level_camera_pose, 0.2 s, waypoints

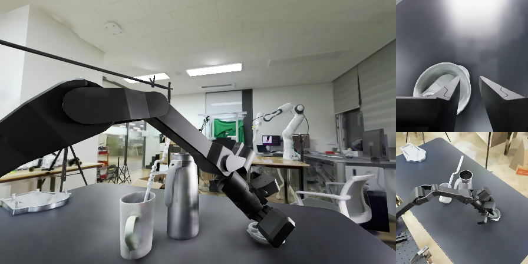R 194 211 398, 69 70 20, 19 8 -98, 23. Camera 263, 0 -8 100, 100 -1 0
R548553350569570520519508402023

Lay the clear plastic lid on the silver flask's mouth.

R550555350569570519519508402024
